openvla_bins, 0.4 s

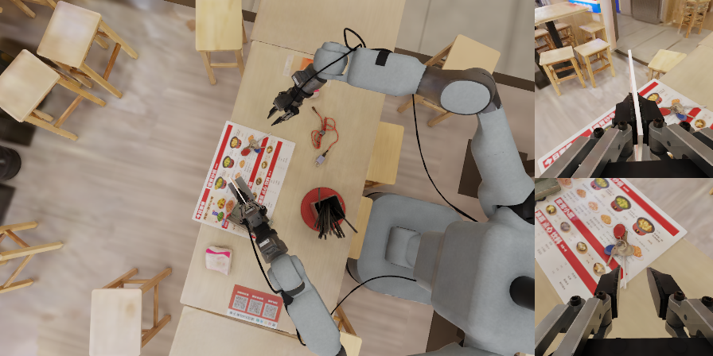R 15 -208 1024, -55 41 73, -53 -85 8, 30. L -93 41 916, -49 -73 48, 84 -54 4, 3. Camera 1142, 0 -9 -100

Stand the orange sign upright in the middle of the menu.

128 128 128 128 128 128 76 129 105 167 128 129 132 0
